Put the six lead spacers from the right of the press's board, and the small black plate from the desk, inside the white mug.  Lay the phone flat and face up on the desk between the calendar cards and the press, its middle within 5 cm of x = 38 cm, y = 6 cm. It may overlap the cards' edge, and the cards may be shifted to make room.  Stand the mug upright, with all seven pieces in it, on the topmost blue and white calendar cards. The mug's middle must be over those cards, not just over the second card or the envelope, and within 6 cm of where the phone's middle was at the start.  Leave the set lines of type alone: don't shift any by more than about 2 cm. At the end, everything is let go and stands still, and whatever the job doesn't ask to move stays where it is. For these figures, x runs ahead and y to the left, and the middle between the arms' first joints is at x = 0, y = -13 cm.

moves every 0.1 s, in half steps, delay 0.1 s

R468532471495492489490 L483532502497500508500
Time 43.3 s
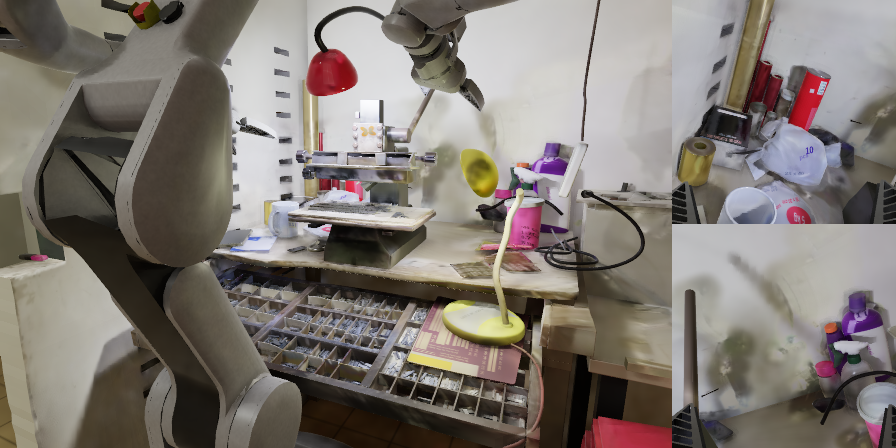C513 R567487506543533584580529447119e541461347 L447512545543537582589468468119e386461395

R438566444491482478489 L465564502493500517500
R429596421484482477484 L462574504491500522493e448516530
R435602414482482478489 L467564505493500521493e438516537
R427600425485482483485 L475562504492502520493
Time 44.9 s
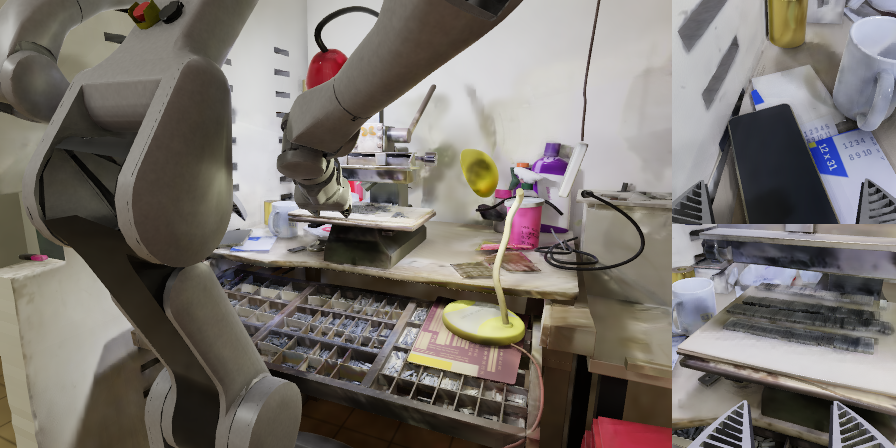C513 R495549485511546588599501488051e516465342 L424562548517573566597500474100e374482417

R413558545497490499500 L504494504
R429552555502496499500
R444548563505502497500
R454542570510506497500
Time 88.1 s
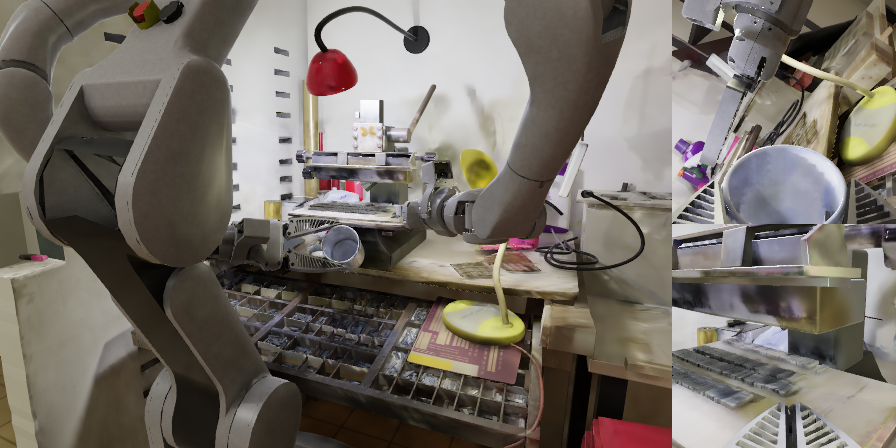C513 R537548499477514596597500523003e549476362 L503563472597510524504584446083e367490440

hold
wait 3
R484506463493508499500
R467514425484518499500
R437520395478518500500
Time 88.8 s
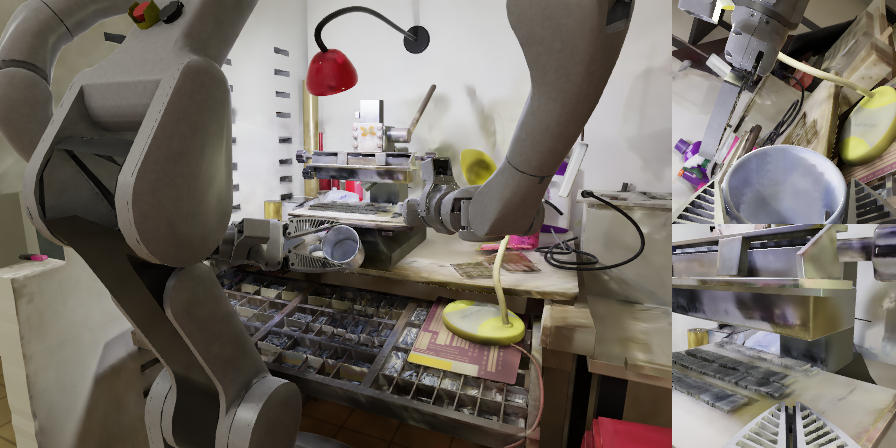C513 R537547495483516597598500517003e549472359 L503563472597510524504584446083e367490440

R427512389478518500500
R421512390478518500500
R421514392478518500500
R415528410480514501500
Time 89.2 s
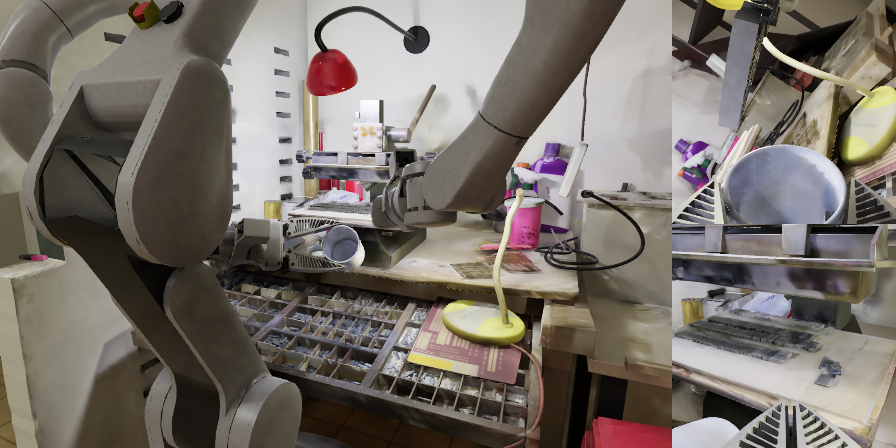C513 R524548475497529596600500503003e544459348 L503563472597510524504584446083e367490440

R406542428483512502500
R409556460487508502500
R419564489491506500500
R453552530
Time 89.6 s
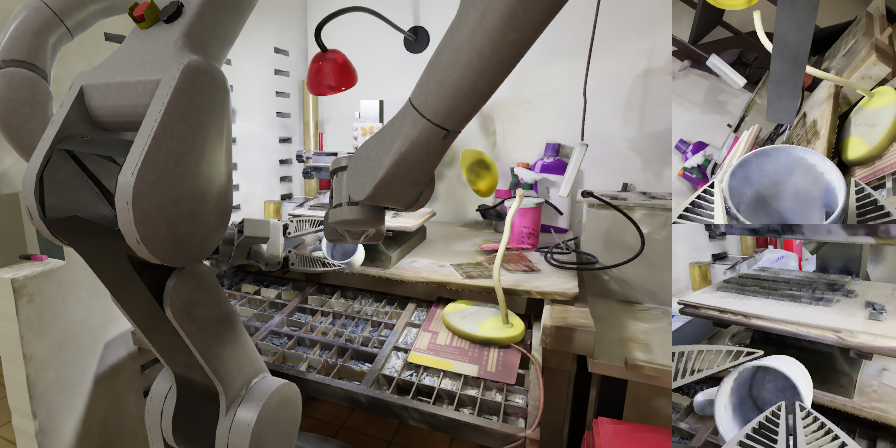C513 R506558462503540592600501496003e530457341 L503563472597510524504584446083e367490440

R480536559
R494528568
R499528565
R500516540
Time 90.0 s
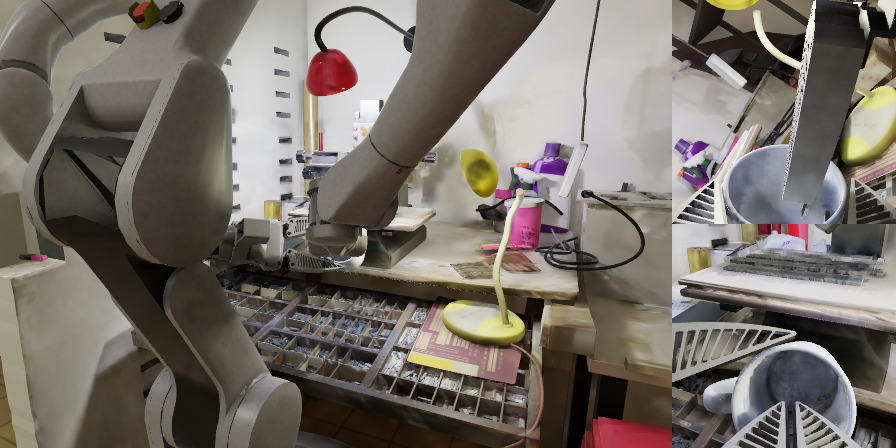C513 R502565472504541591600500495003e522467343 L503563472597510524504584446083e367490440

R496504515
R494504501
R493504499
R493502499
R494502501
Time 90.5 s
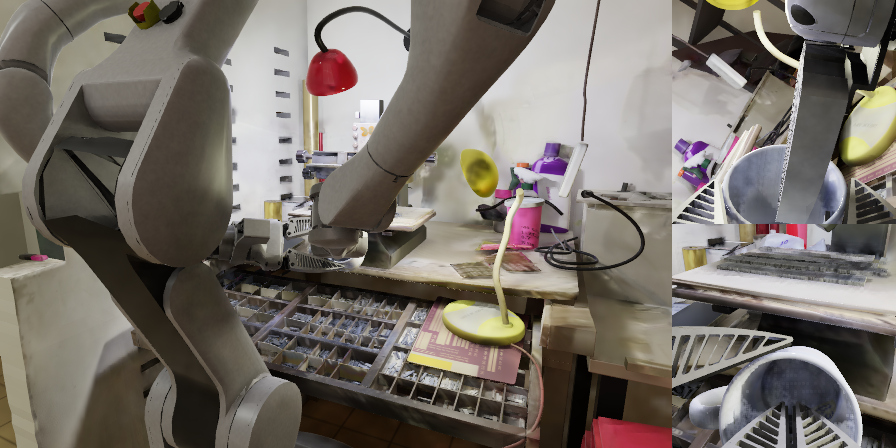C513 R503566476505540591600500495003e521470345 L503563472597510524504584446083e367490440

R496502500
hold
hold
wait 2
R498500501498500501515
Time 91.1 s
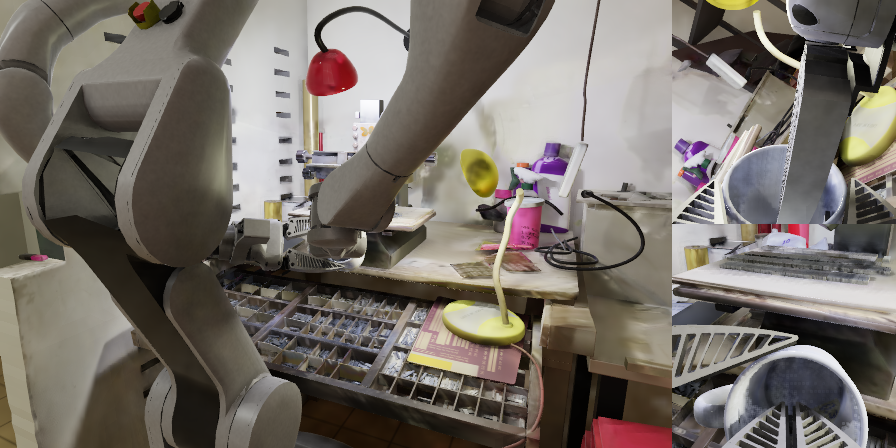C513 R502566476504540591600500495003e521470345 L503563472597510524504584446083e367490440

R500500500498500501515
R500500500500500500509
hold
hold
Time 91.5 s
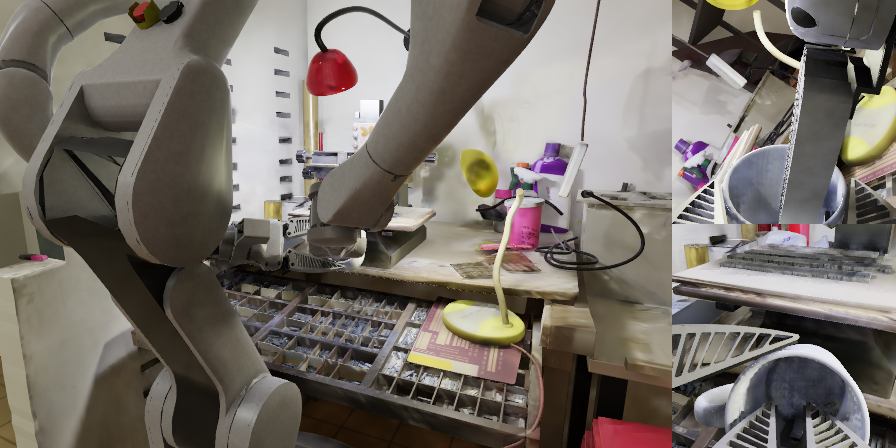C513 R502567476504541591600500495016e521470345 L503563472597510524504584446083e367490440

hold
R499484471
R498472443
R509460433
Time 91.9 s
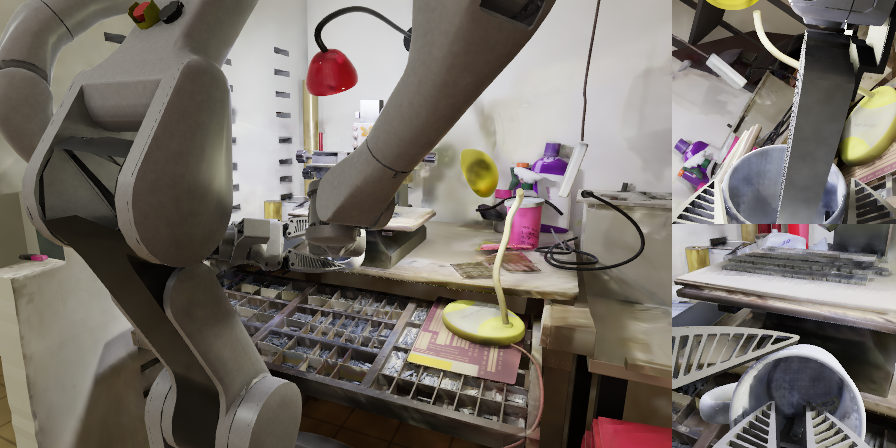C513 R502565472504541591600500495016e523467344 L503563472597510524504584446083e367490440

R518450437500498500500
R539440471504498500500
R561432501507498501500
R580442530511508499500
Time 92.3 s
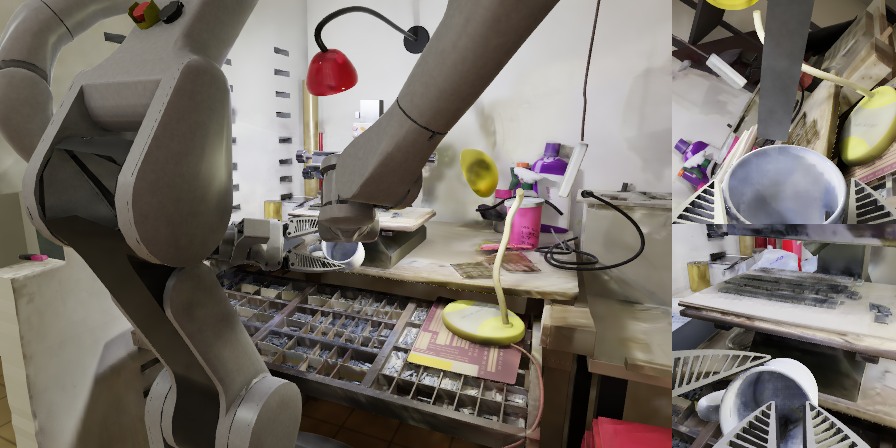C513 R509554465504538592600500495016e530457341 L503563472597510524504584446083e367490440

R582456544513516498500
R580478556513526498500
R572492565514532497500
R561504564514536497500
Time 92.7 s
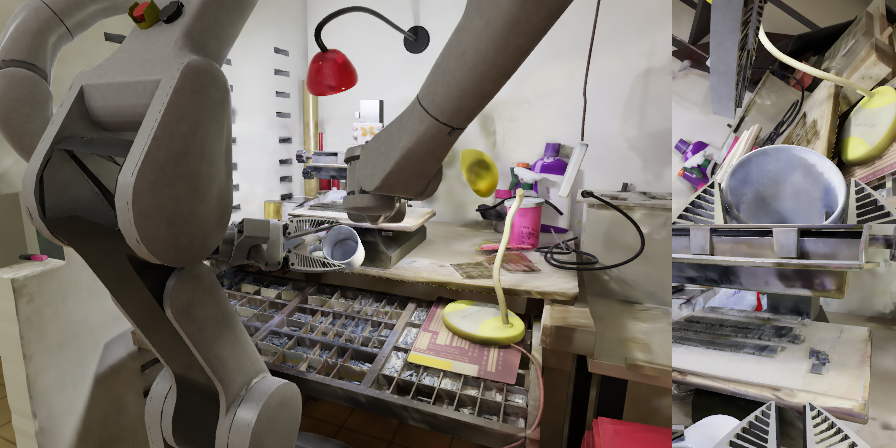C513 R524546473517531594598500482016e531459342 L503563472597510524504584446083e367490440

R554502567515534495500
R520506546510520497500
R489510523504508498500
R486508507
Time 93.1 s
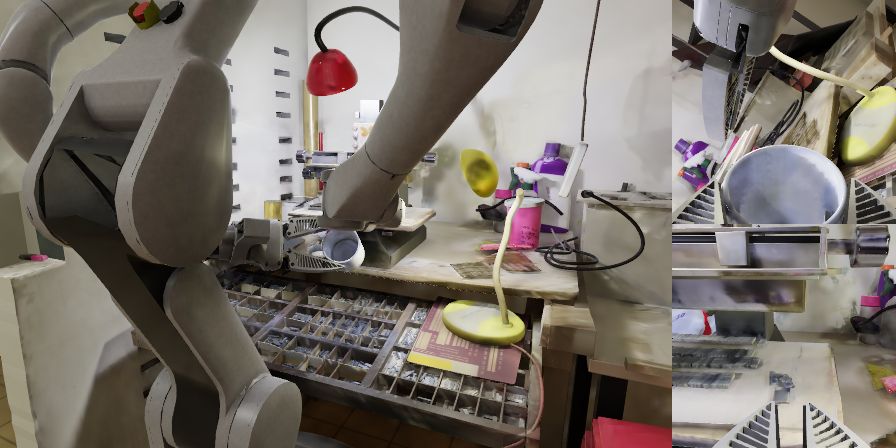C513 R530548483534523591594500465016e518471345 L503563472597510524504584446083e367490440

R497504504
hold
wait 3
R512496530504502500500
R525492559510504497500
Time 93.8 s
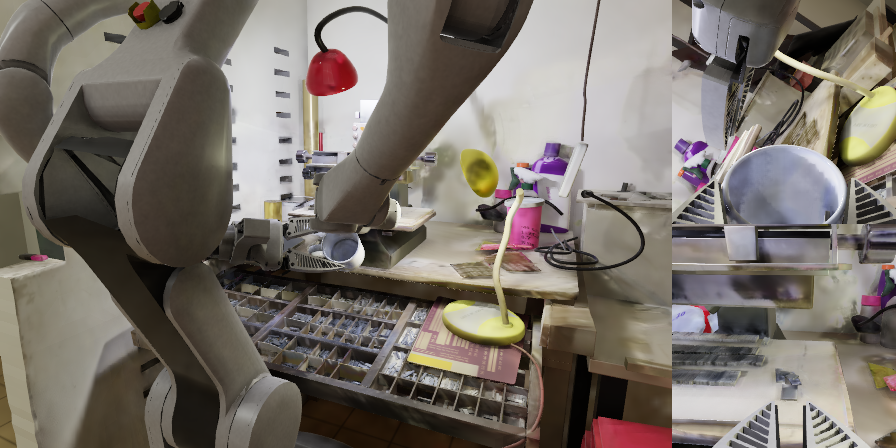C513 R529548485535522591593500464016e515474347 L503563472597510524504584446083e367490440

R531494572512504496500
R529498572512504496500
R518504545507504496500
R504508518
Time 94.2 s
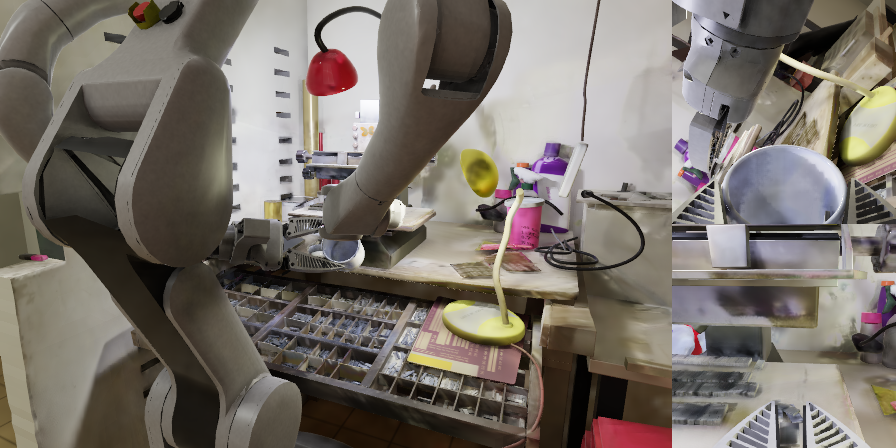C513 R534548497537515591593500462016e513483354 L503563472597510524504584446083e367490440

R499508503
R501508502
R501510502
R501510502
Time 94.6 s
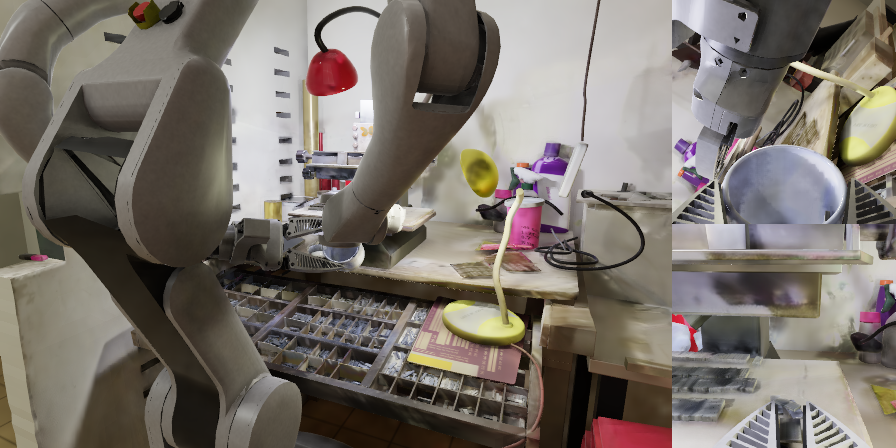C513 R535550498538515591592499461016e512485356 L503563472597510524504584446083e367490440

R500506500
R500506500
R500506500498500501495
R499506498498500501495
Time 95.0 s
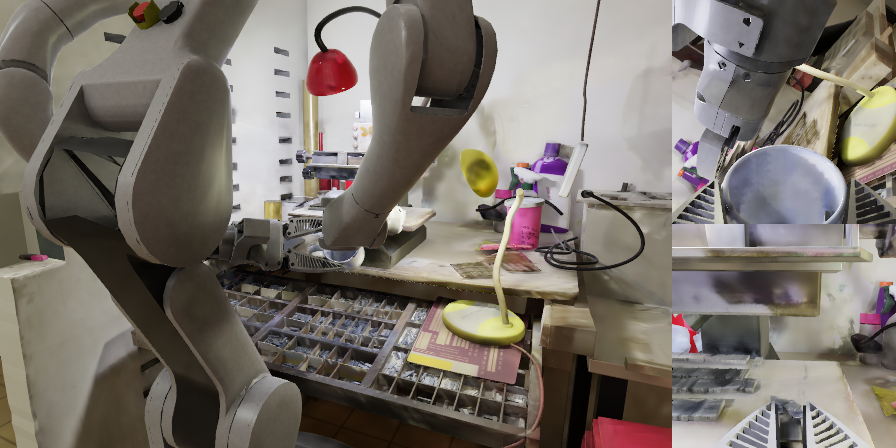C513 R535550498538514591592500461015e512486357 L503563472597510524504584446083e367490440

R499506498498500501494
R501506497498500501495
R504506498500500500495
R504506498500500500495
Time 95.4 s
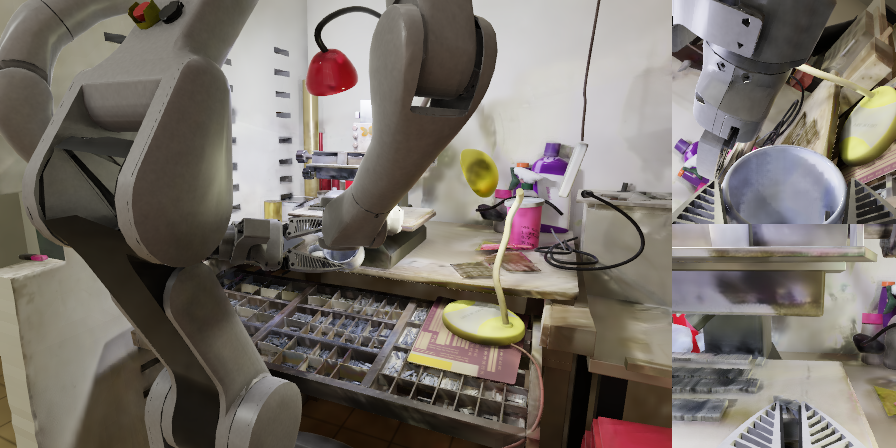C513 R534550499538514592592500462010e512486357 L503563472597510524504584446083e367490440

R503504496498502501495
R503504496498502501495
R503504496498500501506
R502504499
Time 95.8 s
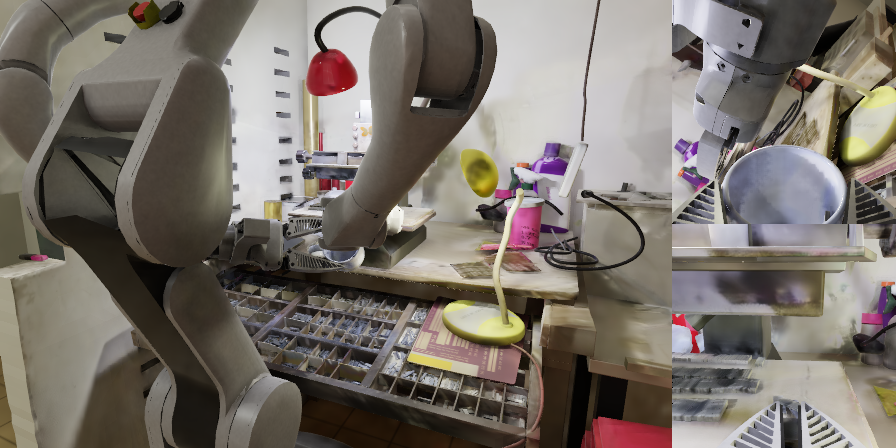C513 R534550499538514592592500462010e512486357 L503563472597510524504584446083e367490440

R501504497
R501504497
R502504499
R501504497
R501504497
R502504499
R501504497
R501504497
R501504497
R501504497
R502504499
R494492487
R486478476496496500500
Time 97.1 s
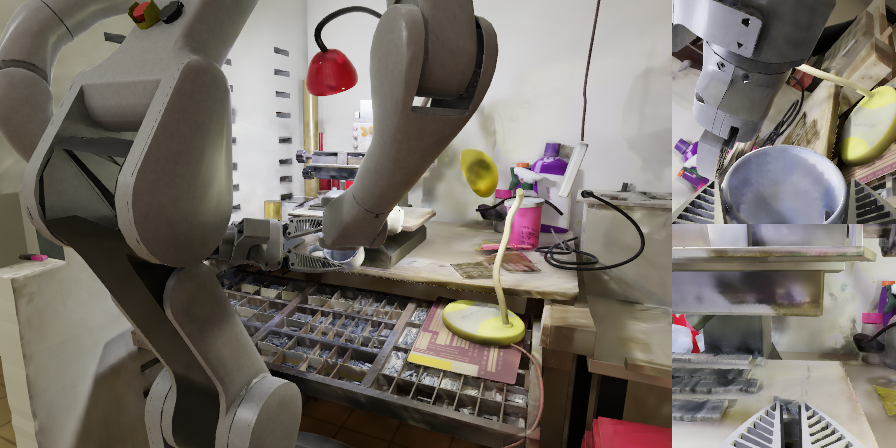C513 R534550498538514591592500462010e513485356 L503563472597510524504584446083e367490440

R457486445489482501500
R432498422486472503500
R430502405482470504500
R442494402482470504500
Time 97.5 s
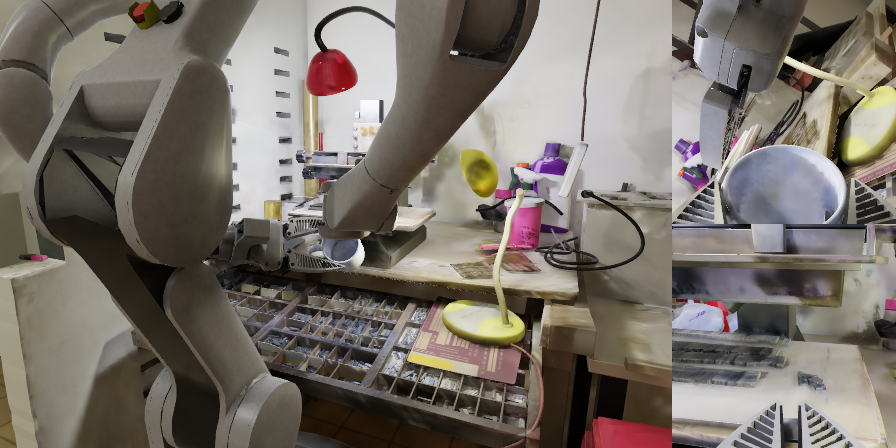C513 R525550487526523594596499473010e519474348 L503563472597510524504584446083e367490440

R438496403482470504500
R435502405485470505500
R435520427487480504500
R438536448488488504500
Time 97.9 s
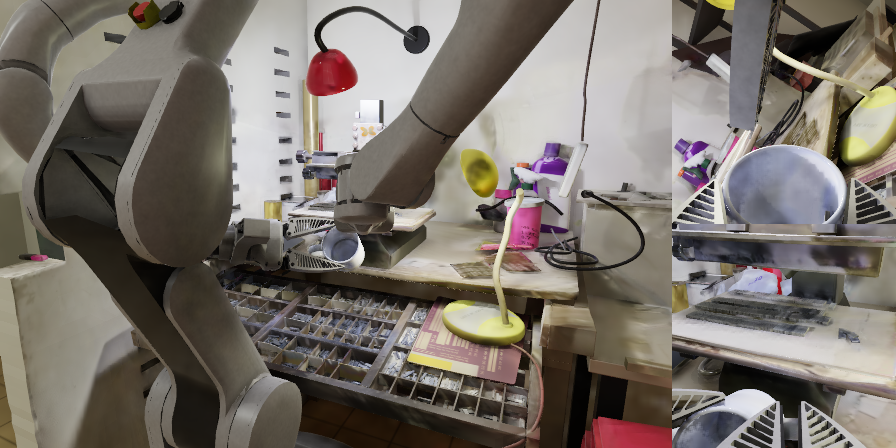C513 R514552468508535593600499492010e531458342 L503563472597510524504584446083e367490440

R438546479492494502500
R446550504496500500500
R470536539
R490522561
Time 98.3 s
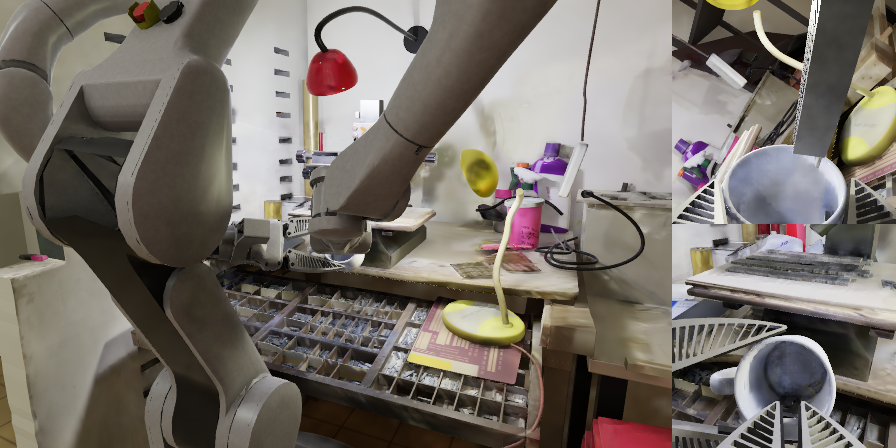C513 R502562463504542591600500495010e526461341 L503563472597510524504584446083e367490440

R500514567
R502516566
R501506542
R500496518
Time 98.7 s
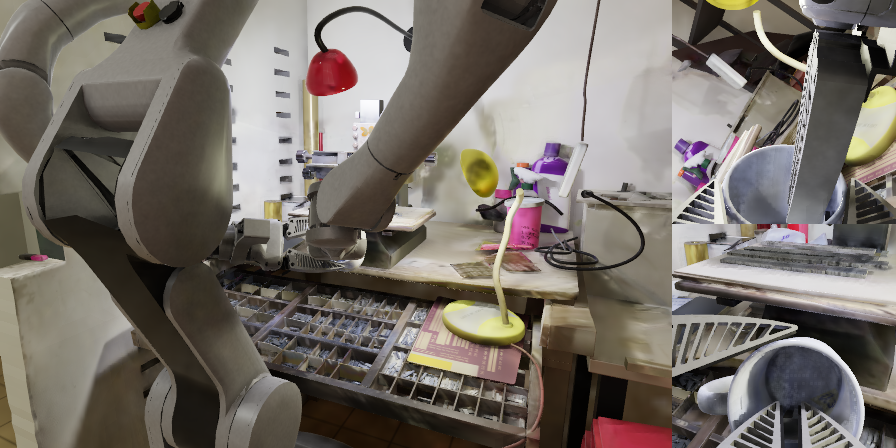C513 R502567474505541591600500495010e522469344 L503563472597510524504584446083e367490440

R496494506
R496494504
R497494504
R497494504
R497494504
R497494504
R499496503
R499496503
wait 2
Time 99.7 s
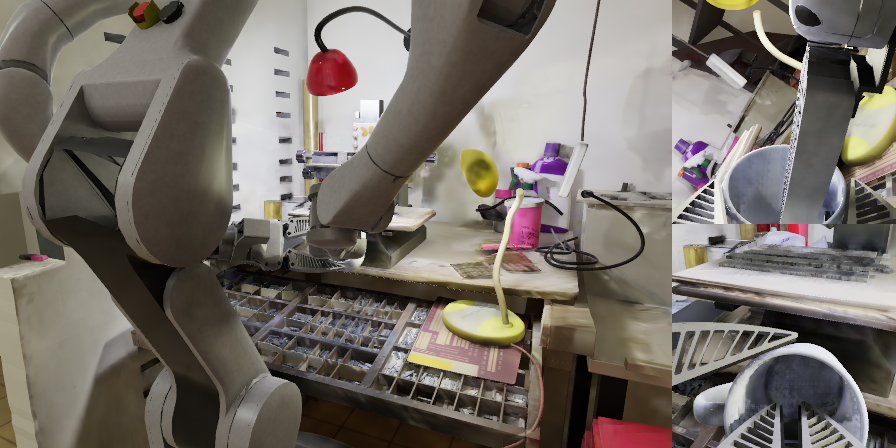C513 R502567476505541591600500495010e521470345 L503563472597510524504584446083e367490440

hold
hold
R500500500498500501514
R500500500498500501510
R503504496
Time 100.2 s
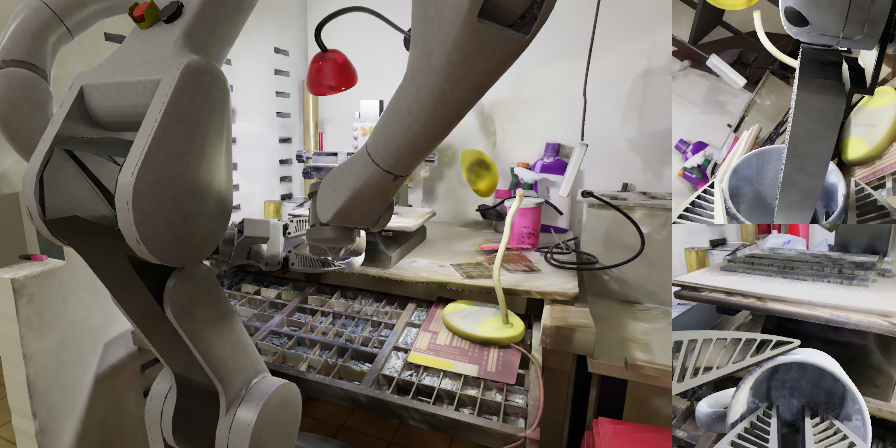C513 R501566476504540591600500495017e522470345 L503563472597510524504584446083e367490440

R503504496
R504504498
R502502499
R502488468
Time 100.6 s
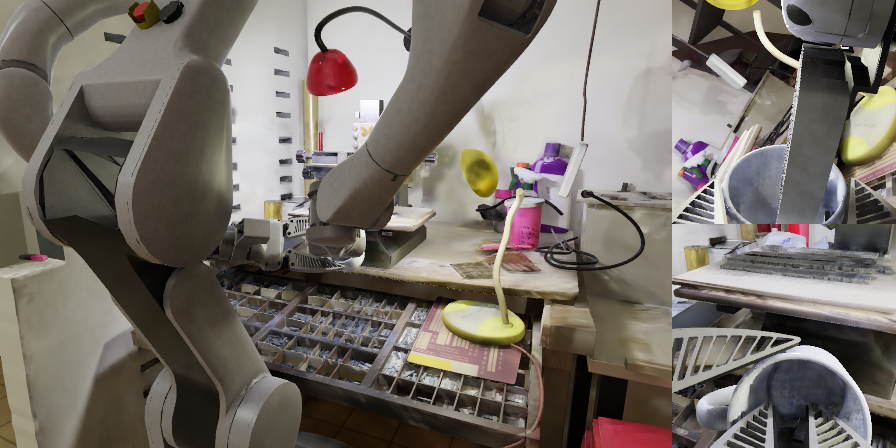C513 R502566476504541591600501495020e522469345 L503563472597510524504584446083e367490440

R499472436
R509450433502498499500
R524434445504498500500
R547428483507496501500
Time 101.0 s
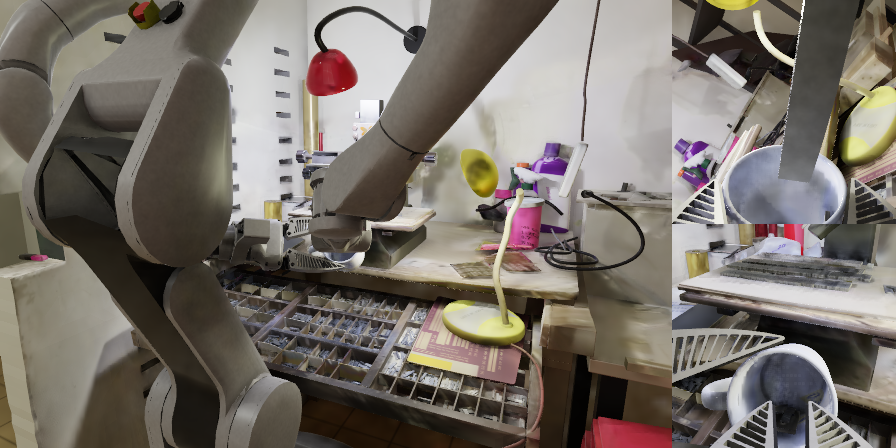C513 R505560466505540591600500495020e527461342 L503563472597510524504584446083e367490440

R564428513507494501500
R570446541512492501493
R563466554513492503493
R568484569513492500500
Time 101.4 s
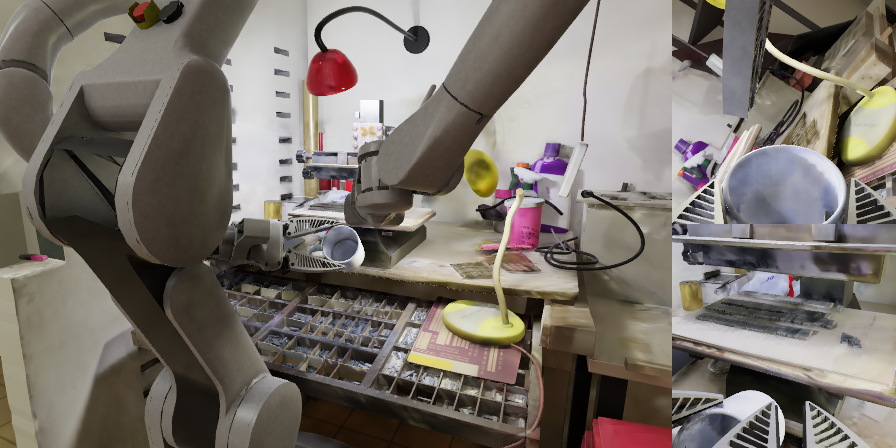C513 R518548470502535594600501498014e541454344 L503563472597510524504584446083e367490440

R568494578515490499500
R573496584517490498500
R574496586517492498500
R548500552510496497500
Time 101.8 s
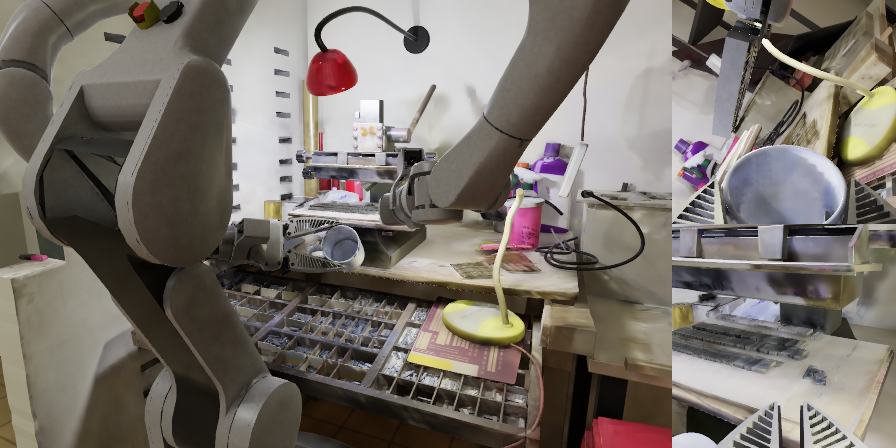C513 R532548484495526596600501505013e547461351 L503563472597510524504584446083e367490440

R525502519
R503504501
hold
hold
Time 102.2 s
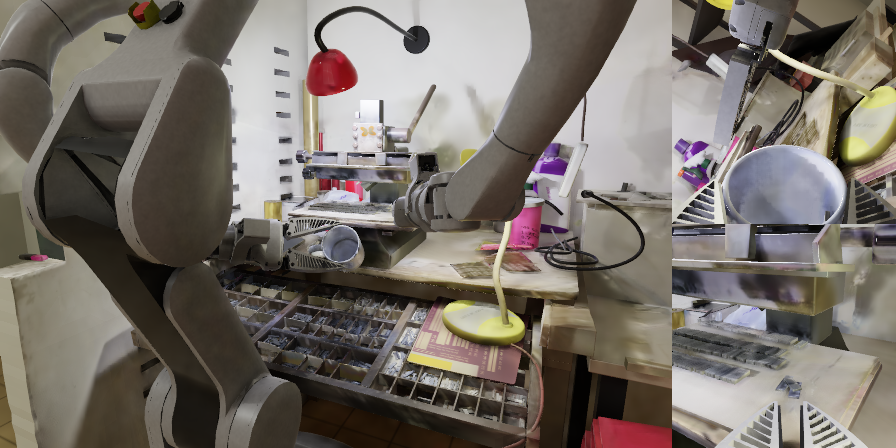C513 R537549489495523597600499506013e548465354 L503563472597510524504584446083e367490440

hold
hold
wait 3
R494496523503492501500
R487492545507486501500
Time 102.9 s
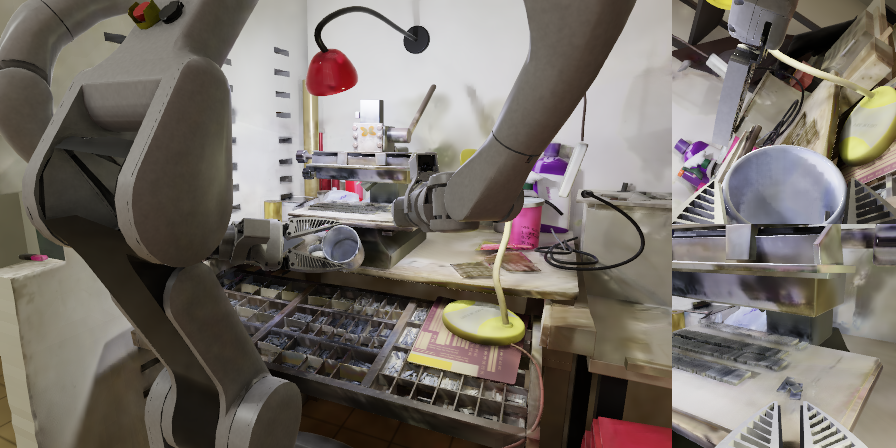C513 R536548489493523597600500507013e548466354 L503563472597510524504584446083e367490440

R495492558509486500500
R503494561510486502500
R508496561509486500500
R511492562511486499500
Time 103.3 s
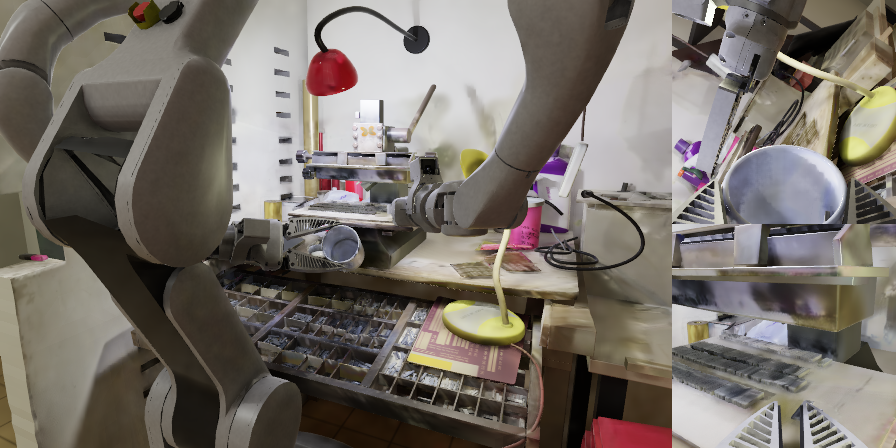C513 R534548499482518597598501518013e549473359 L503563472597510524504584446083e367490440

R515498539506492499500
R523500520
R512508505
R504512503
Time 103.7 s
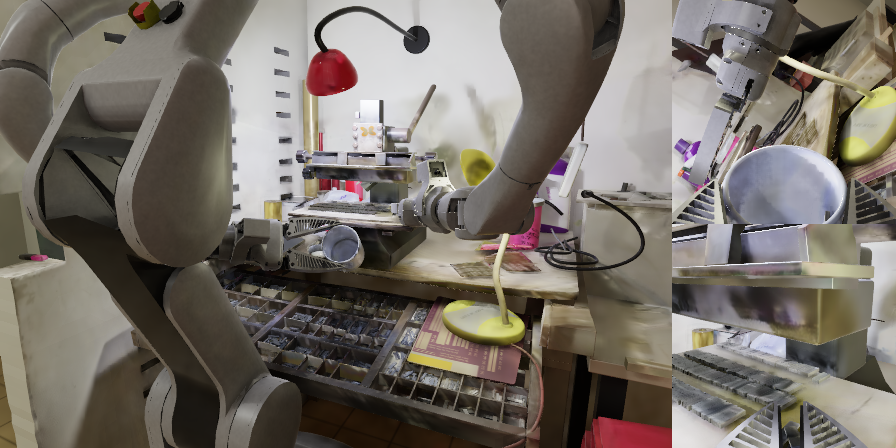C513 R536548505477514596597500523013e549479364 L503563472597510524504584446083e367490440

R501512502
R501510502
R500506500500500500495
R499506498500500500495
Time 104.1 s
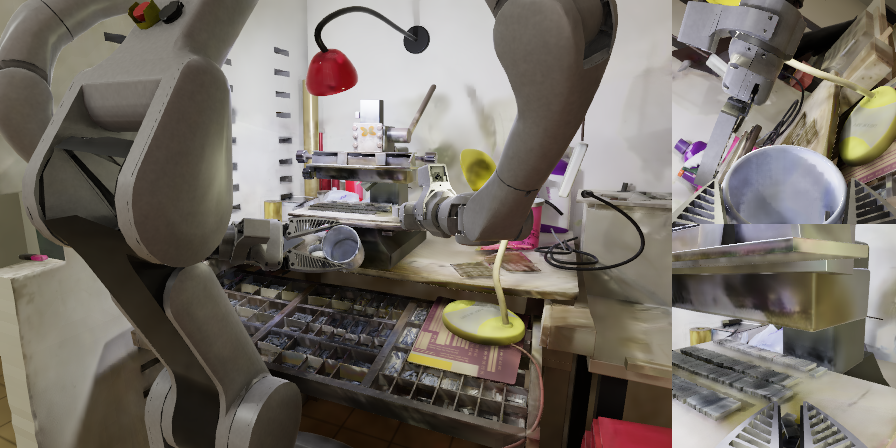C513 R537550506478514596597500523011e548481365 L503563472597510524504584446083e367490440

R499506498
R497506499
R497506499
R499506498
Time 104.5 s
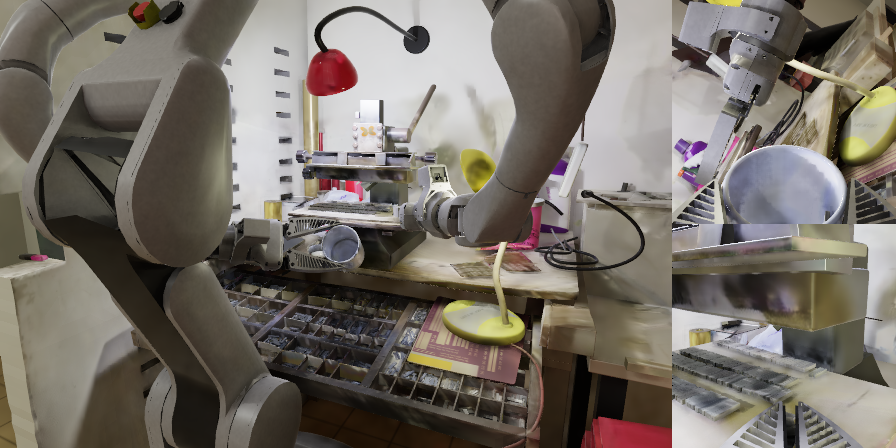C513 R537550506478513597597501522006e547481365 L503563472597510524504584446083e367490440

R499506498497498499495
R499504498497498499495
R499504498
R502504499
R502504499
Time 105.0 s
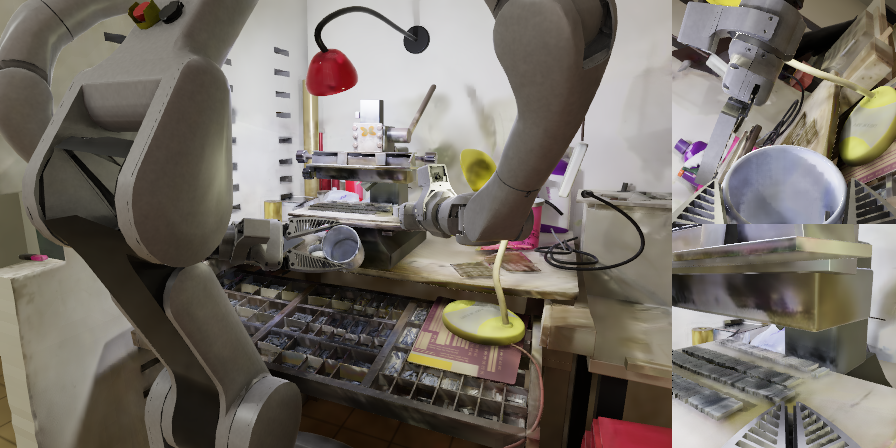C513 R536550506477514596597500523004e548481365 L503563472597510524504584446083e367490440

R502504499500500500506
R502504499
R502504499
R502504499
R502504499
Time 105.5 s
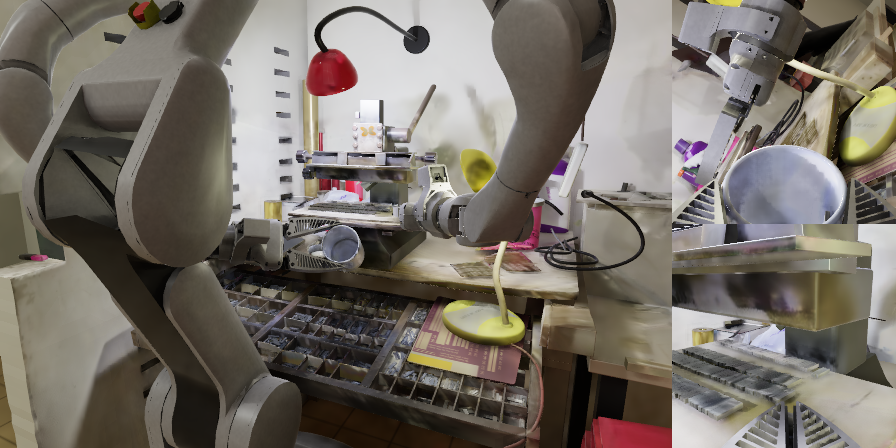C513 R536550506477513596597500523004e548480365 L503563472597510524504584446083e367490440

R502504499
R502504499
R502504499
R502504499
R502504499
R502504499
R502504499
R502504499
R498492483497504499500
R496478469495506498500
R476486434490510498500
R458500407487514500500
R443506390483516502500
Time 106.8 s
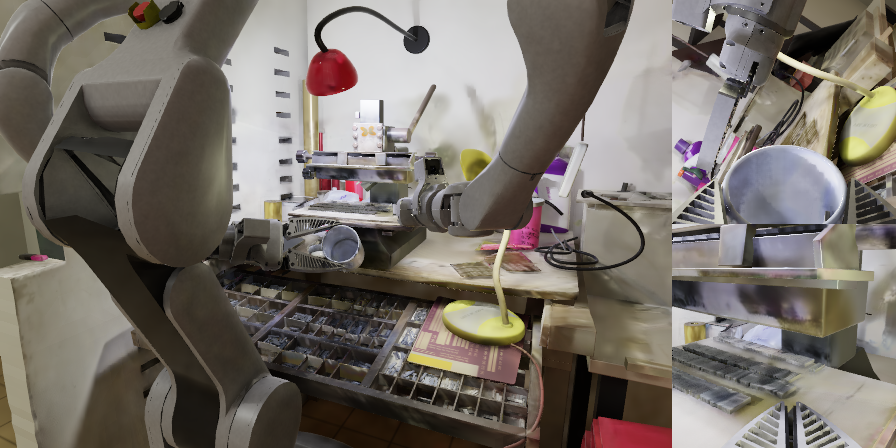C513 R535548497484519597599500516004e549472359 L503563472597510524504584446083e367490440

R441498391482518500500
R434498390482518500500
R432500391483518502500
R426516410484516504500
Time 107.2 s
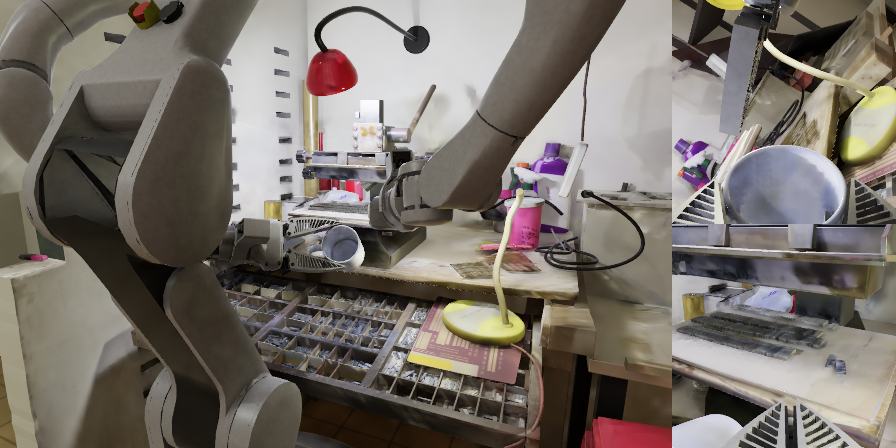C513 R523549476497531595600499504004e545459348 L503563472597510524504584446083e367490440

R417532427486514503500
R416546461489510501500
R423556489494506501500
R459544534
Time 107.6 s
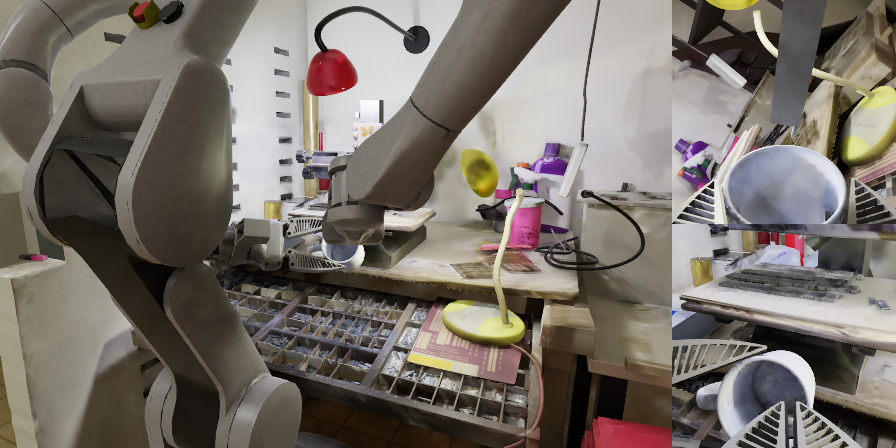C513 R505558462503541591600500497004e531457342 L503563472597510524504584446083e367490440

R486530565500504500500
R502520575
R505516573
R506504548
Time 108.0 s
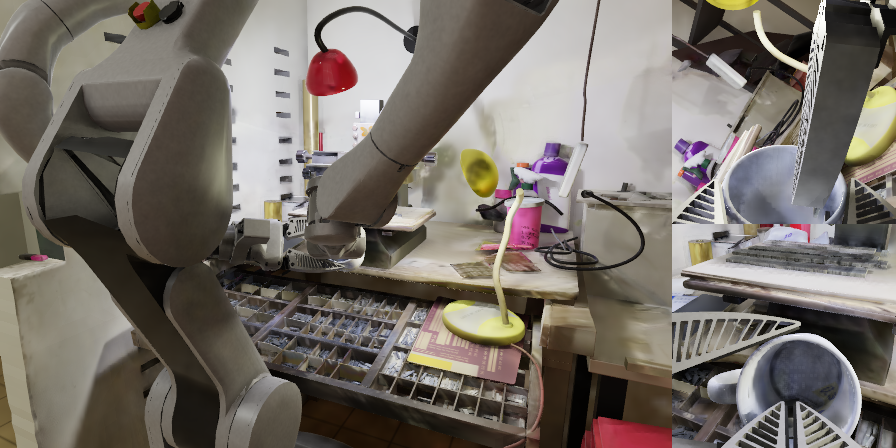C513 R501566472504542590600500496004e523466343 L503563472597510524504584446083e367490440

R504496521
R501494506
R502494504
R502494504
R501494506
R500494504
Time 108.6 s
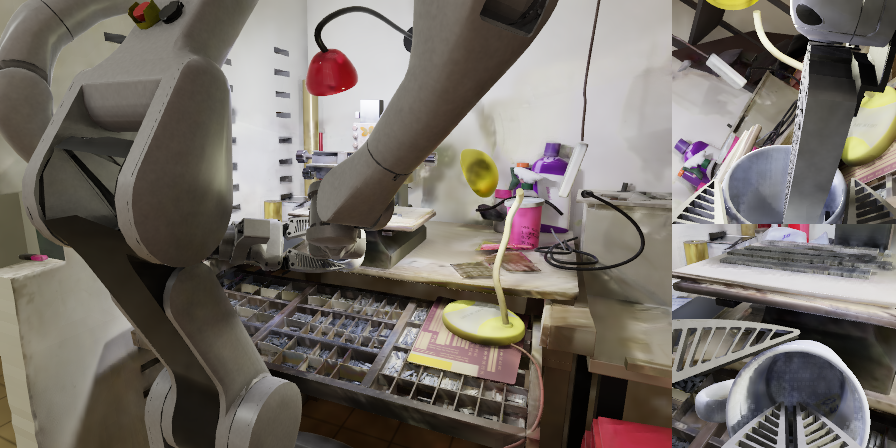C513 R502567475504542591600500495004e522470345 L503563472597510524504584446083e367490440

R501496502
hold
hold
hold
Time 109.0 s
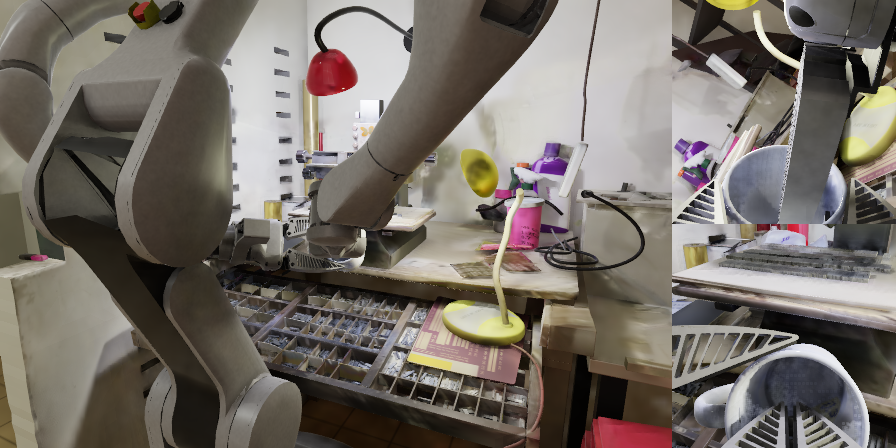C513 R502567476504541591600500495004e522470345 L503563472597510524504584446083e367490440

hold
R500500500500500500514
R500500500500500500510
R500500500500500500504
hold
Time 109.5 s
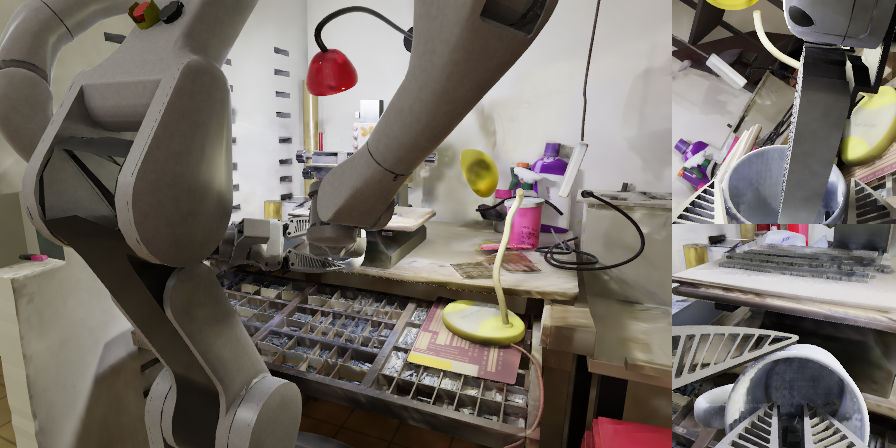C513 R502567476504541591600500495013e522470345 L503563472597510524504584446083e367490440

hold
hold
R498486470
R497472436
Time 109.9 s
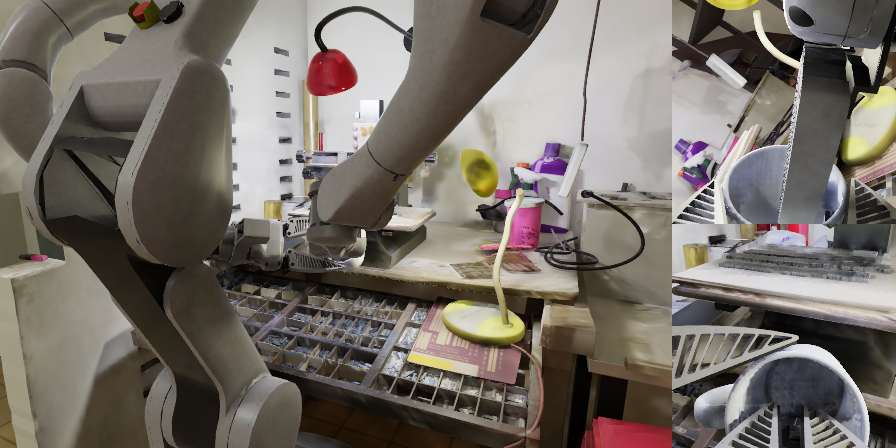C513 R502566475504541591600500495013e523468345 L503563472597510524504584446083e367490440

R514452433502498499500
R528438444
R552432479506496499500
R568432506507496501500
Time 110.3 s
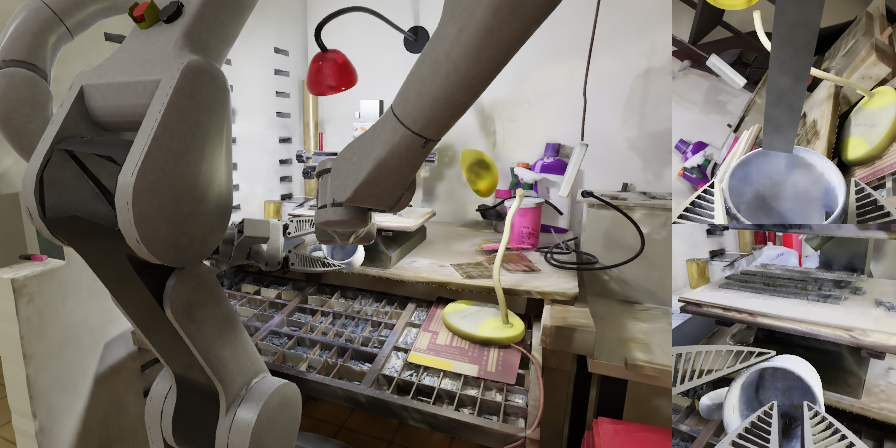C513 R507556465504539592600500495013e530458342 L503563472597510524504584446083e367490440

R576448536511494499500
R570466550511492499500
R574486564513494498500
R571496572515494499500
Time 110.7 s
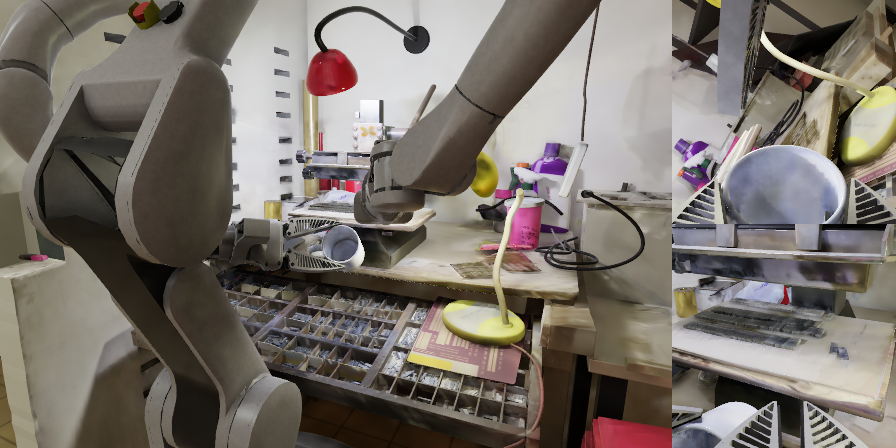C513 R522547472501533594600501498013e544455346 L503563472597510524504584446083e367490440

R577500578517494498500
R577500578516494496500
R551502548510498497500
R522504518
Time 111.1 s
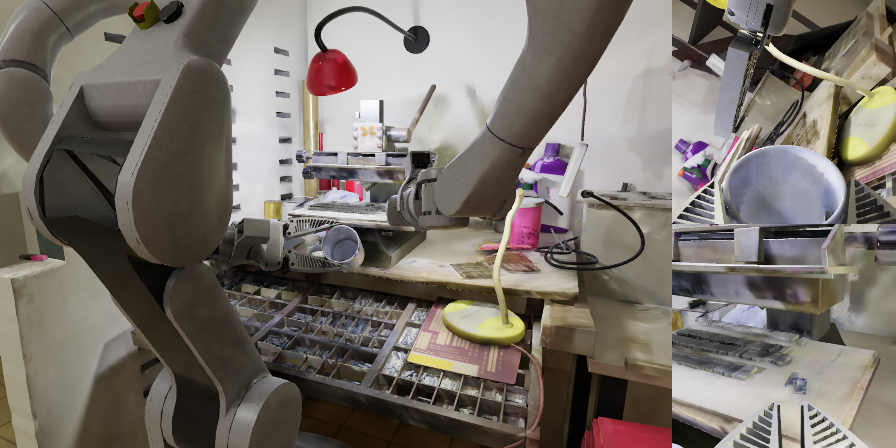C513 R536548486498524597600501502013e547463352 L503563472597510524504584446083e367490440

R505506502
R503502501
hold
hold
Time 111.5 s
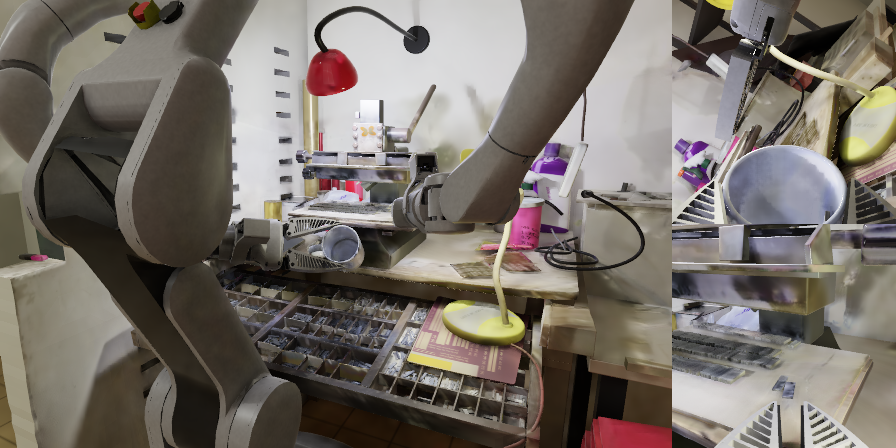C513 R538548487498523597600500502013e546466353 L503563472597510524504584446083e367490440

hold
R504496527504506500500
R510492555511512499500
R507492568513514498500
R503496570513514498500
R496504542508510498500
